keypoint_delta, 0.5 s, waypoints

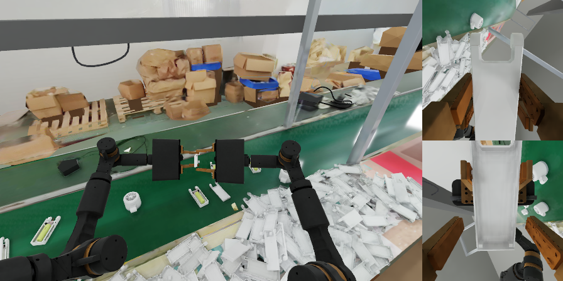R -41 421 536, -98 9 16, 0 86 -51, 56. L -59 443 572, 98 12 16, 2 -86 50, 36. Base. Camera 654, 0 54 84, 100 1 0

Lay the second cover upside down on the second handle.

R566498498495504495504516499 L431491481499566483478546500 B500500500
